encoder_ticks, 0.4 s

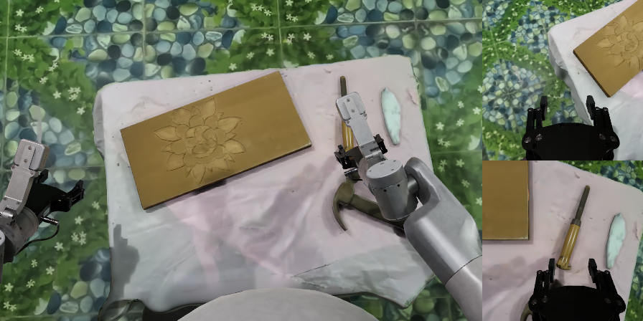R joints 11 32 -42 -81 39 41 -17, 450 -222 72, 53 3 -85, 32 -93 16, 51. L joints 22 60 12 -105 -50 27 -1, 376 332 166, 61 -21 -77, -33 -94 0, 60. Camera 127 17 1298, 24 -1 -97, -4 -100 0
2179,2415,1572,1124,2494,2519,1850,51,2303,2728,2181,857,1483,2358,2038,60

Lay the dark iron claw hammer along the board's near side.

2271,2597,1348,1003,2334,2595,2085,52,2303,2728,2181,857,1483,2358,2038,60
